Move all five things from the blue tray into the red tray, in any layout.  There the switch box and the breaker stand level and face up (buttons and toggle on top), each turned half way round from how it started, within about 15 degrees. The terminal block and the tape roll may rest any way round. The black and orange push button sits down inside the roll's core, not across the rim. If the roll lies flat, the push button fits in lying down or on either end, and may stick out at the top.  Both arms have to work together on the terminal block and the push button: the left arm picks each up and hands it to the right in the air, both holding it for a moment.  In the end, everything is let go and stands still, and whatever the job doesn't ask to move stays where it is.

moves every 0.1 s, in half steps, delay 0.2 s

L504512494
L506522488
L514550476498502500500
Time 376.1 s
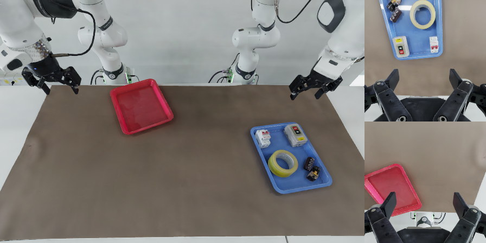C555 R403635372499600508400500494089e398586483 L611642379499600505400499494088e605585494

L521572462498504500500
L529598451496506500494
L535616443496510500494
L537622439496510500489
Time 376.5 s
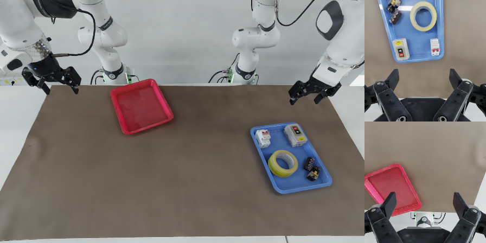C555 R403635372499600508400500494089e398586483 L613650375499600505400499494088e605586491

L537624439496510500495
L535620439496510500491
L533616441496510500500
L533612441496510500491
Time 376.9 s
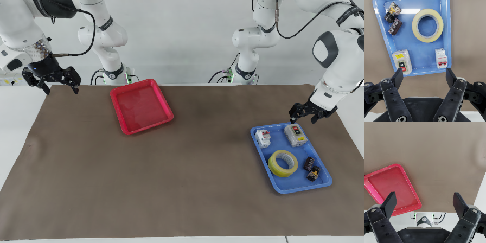C555 R403635372499600508400500494089e398586483 L618669366500600504400500498077e607588483

L533610441496510500495
L533608441494508500491
L531608439494508500500
L529596443494508502492
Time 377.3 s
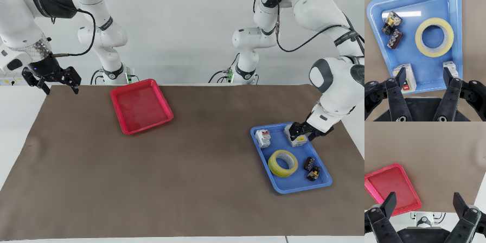C555 R403635372499600508400500494089e398586483 L623686358500600503400500502068e608593473

L525586444496508502500
L519556456496506502494
L511530464496504502500
L505508472
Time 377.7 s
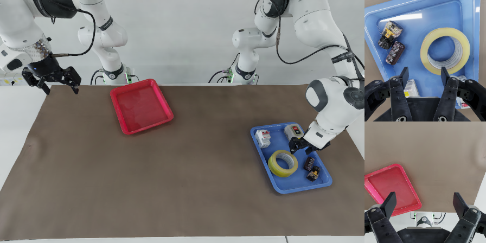C555 R403635372499600508400500494089e398586483 L627701353501600502400501505060e609597466

L502496478
L500492482
L500494484
L500496486
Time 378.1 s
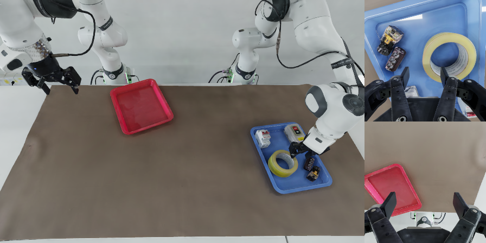C555 R403635372499600508400500494089e398586483 L627702351501600501400501505058e610599463

L500498488
L502500490
L502502494
L500504496
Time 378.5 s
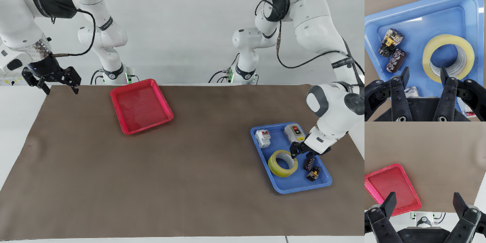C555 R403635372499600508400500494089e398586483 L627701350501600500400501506058e610599463

hold
hold
hold
hold
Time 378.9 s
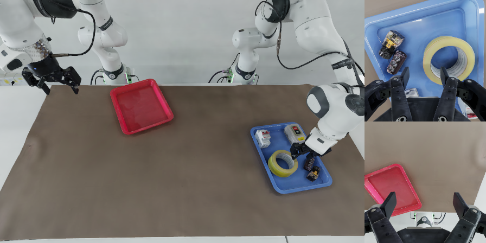C555 R403635372499600508400500494089e398586483 L628702349500600500400500506058e610600462

hold
L500508500
L500518498
L500538498
L500556496
L500570498
L498576502
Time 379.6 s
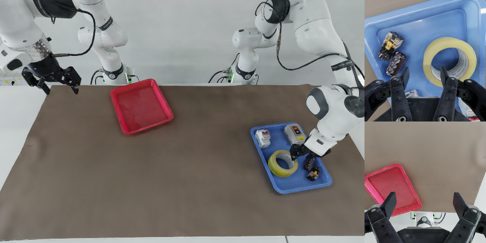C555 R403635372499600508400500494089e398586483 L628705348500600500400500506058e610601461

L498564506
L498550510
L496526512
L496510516
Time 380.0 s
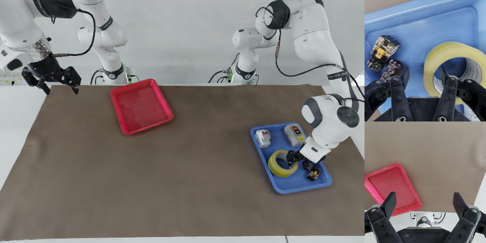C555 R403635372499600508400500494089e398586483 L628716347501600500400500506058e611604457

L496502518
L496498518
L496498518
L496498518
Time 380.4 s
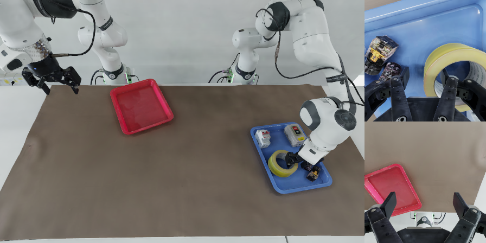C555 R403635372499600508400500494089e398586483 L628717347501600500400501506058e611605457

L496498518
L496498518
L496496518500502500460
L496494516500502500460
L496490512500500500460
L496492508500500500460
L498496504500500500476
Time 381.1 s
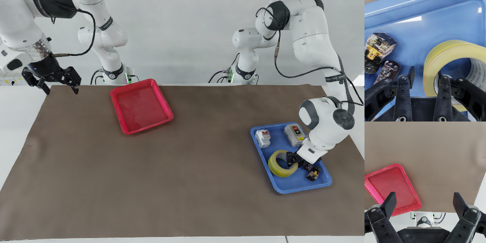C555 R403635372499600508400500494089e398586483 L628718349500600500400500506023e611604457

L498500500500500500481
L498498496500500500481
L500498496500500500481
L500498496
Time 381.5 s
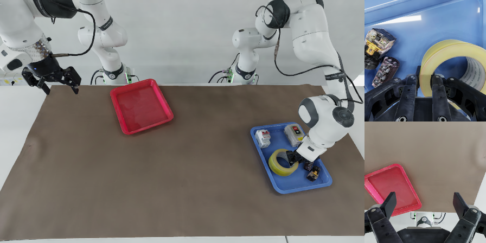C555 R403635372499600508400500494089e398586483 L628717350500600500400500506019e610603458

L500498496
L502498496
L502498496
L502498496
L502498496
L502498496
L502498496
L502498496
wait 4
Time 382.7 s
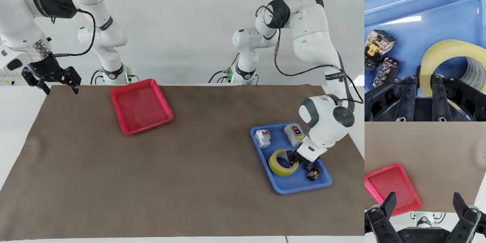C555 R403635372499600508400500494089e398586483 L628717349500600500400500506019e611603458

hold
L500488502
L500470504
L498436506
L496404508
L484376516
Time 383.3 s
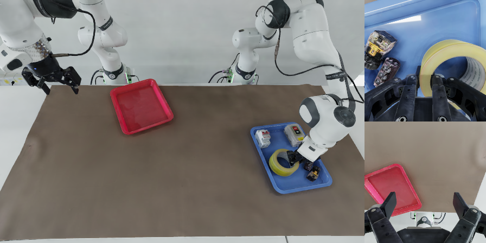C555 R403635372499600508400500494089e398586483 L627714349500600500400500506019e610602460

L472362523
L437384539500502498490
L409410552
L369454571500502496490
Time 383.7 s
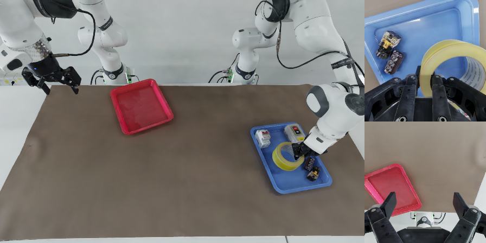C555 R403635372499600508400500494089e398586483 L624696350499600500400499508019e609598465

L342488589
L328508605500502496490
L328514609498502494490
L336510609496502494490
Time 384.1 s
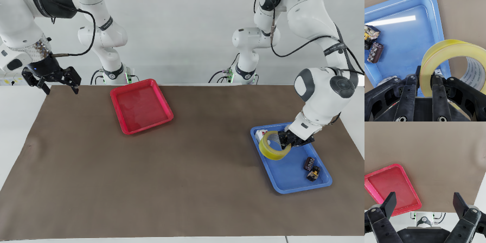C555 R403635372499600508400500494089e398586483 L601690358498600502401497511019e604592474

L344504607496502494490
L348498603496502494490
L350496599494502496490
L350498595494500496490
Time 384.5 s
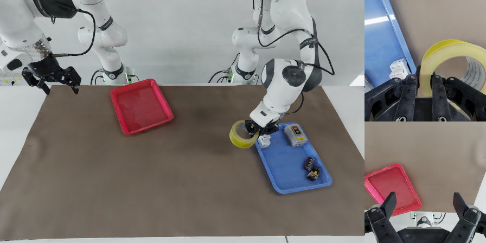C555 R403635372499600508400500494089e398586483 L574691373498600503401498514019e599588483

L350500593494500496490
L348500591494500496490
L346500589494502496490
L346500587492502498490
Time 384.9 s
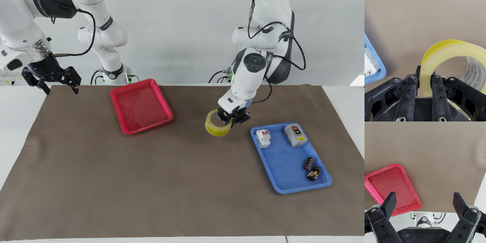C555 R403635372499600508400500494089e398586483 L548690386499600503401498517019e595587489

L348500585492502498490
L348500583492500498490
L348500579494500498490
L343500573494500498490
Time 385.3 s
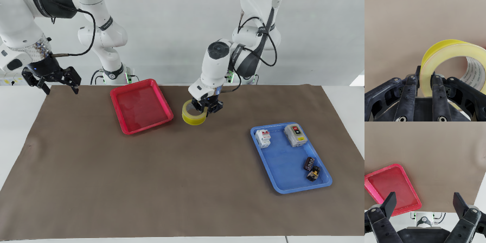C555 R403635372499600508400500494089e398586483 L522689400499600502402499520019e591587491

L335500567496502498490
L331506563
L329512561500502498490
L341526553
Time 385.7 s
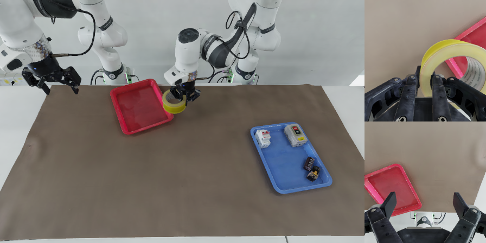C555 R403635372499600508400500494089e398586483 L499687414499600500403499522019e586588491

L353536547500500498490
L393560528
L430580513
L460604495
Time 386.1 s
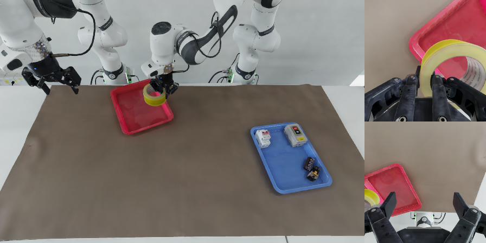C555 R403635372499600508400500494089e398586483 L478690424500600500403500525019e578592485

L474618485
L480616486
L486612492
L492590496
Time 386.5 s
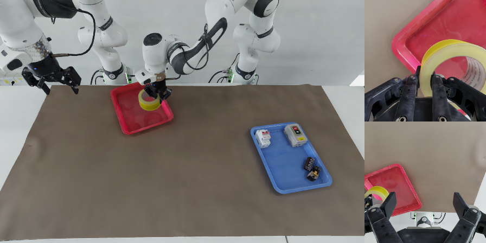C555 R403635372499600508400500494089e398586483 L474704424500600502403500525019e573597478

L494568500
L498540500494498500490
L500522500494498500490
L502512500494498500490
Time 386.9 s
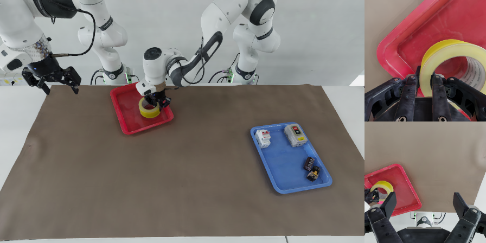C555 R403635372499600508400500494089e398586483 L473715423500600503403499525019e570600474

L504508502494498500490
L504508502494498500490
L504508502494498500490
L504508502494498500490
L504508502494498500490
L506506502494498498490
L506502502494498498490
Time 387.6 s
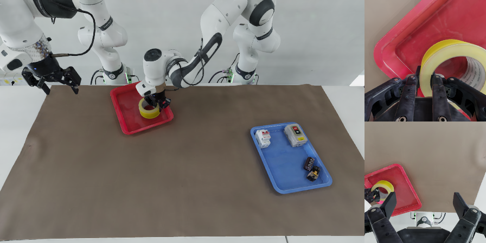C555 R403635372499600508400500494089e398586483 L472716423499600502403499525019e570601474

L506498500
L506494500
L506494498
L504496498
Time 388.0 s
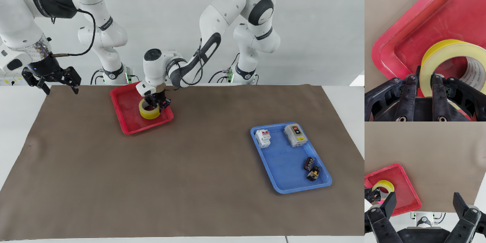C555 R403635372499600508400500494089e398586483 L473717424500600500403500524019e569601474

hold
hold
hold
hold
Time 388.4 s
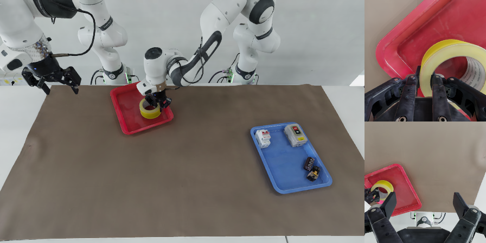C555 R403635372499600508400500494089e398586483 L473716424500600499403501524019e570600475

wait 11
L498502500502500500525
L498502500502500500525
L498502500502500500525
L498502500502500500516
hold
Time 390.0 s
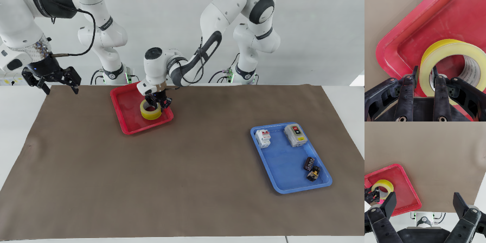C555 R403635372499600508400500494089e398586483 L473716424500600499403501524041e570600475

hold
hold
hold
hold
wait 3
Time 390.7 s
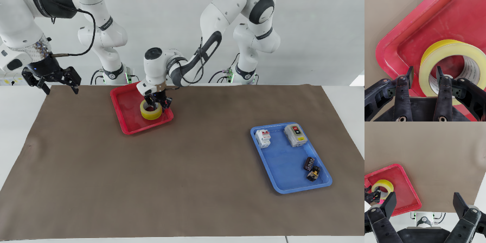C555 R403635372499600508400500494089e398586483 L473716423500600500403500524043e570600475

L502484504
L504468504
L510436504
L516408504
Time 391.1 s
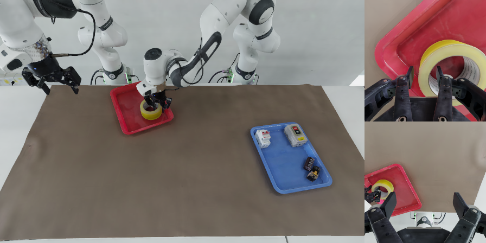C555 R403635372499600508400500494089e398586483 L473716423501600500403500523043e570600475

L542388501500498500500
L566378497
L610404488498496500500
L646436483498494500500
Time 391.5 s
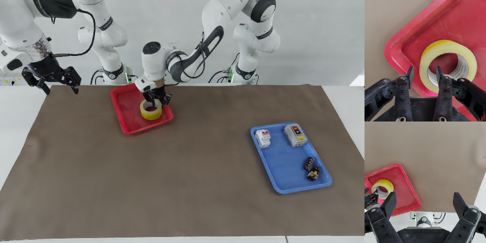C555 R403635372499600508400500494089e398586483 L474704422501600501402500521043e573597478

L684472480498492500506
L710496478498490500506
L719502476496488502510
L718502478494488502505
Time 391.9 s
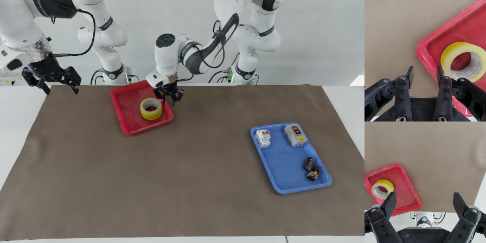C555 R403635372499600508400500494089e398586483 L494697416502600502401501517049e582591485

L712500482494488504508
L706496486494488504500
L702494486494488504507
L698494486494488504500
